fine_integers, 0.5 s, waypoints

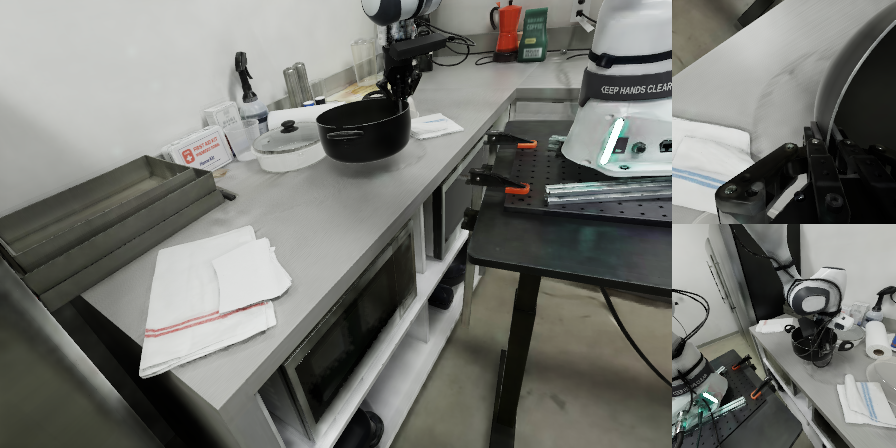R 444 -219 133, -2 3 -100, 66 75 1, 9. Camera 117 724 439, 46 -71 -54, -88 -44 -17
44443,-21873,13309,-10918,-29145,-382,919

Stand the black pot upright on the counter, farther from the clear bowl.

42004,-28850,13008,-10771,-29618,-335,9
